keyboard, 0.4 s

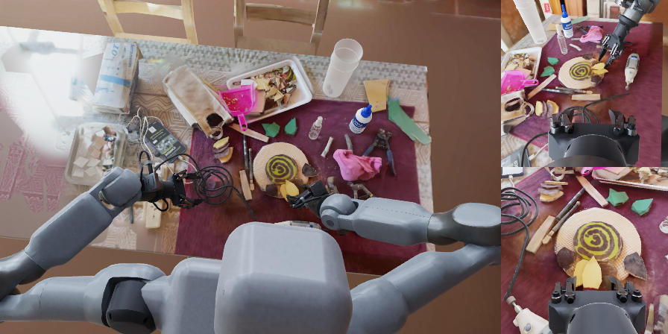R 171 1344 352, -30 87 40, 81 0 59, 55. L -129 1194 320, 65 73 21, 25 6 -97, 70. Camera 1380, 2 95 31, 100 -2 0

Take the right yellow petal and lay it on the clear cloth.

R> f10 x40 L> x1
